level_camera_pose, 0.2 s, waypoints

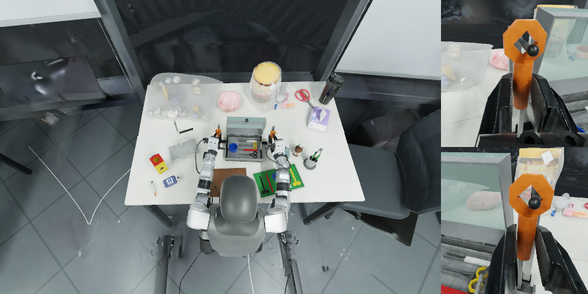R 254 1027 617, -19 2 98, 98 -1 19, 15. L -17 1026 630, 27 1 96, 96 0 -27, 15. Camera 1160, -1 88 48, 100 1 0
R563757404481502598598499519015 L496756408527501596596500473015

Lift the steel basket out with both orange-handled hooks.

R564756402481502598598501519000 L496756405528501596596500472000
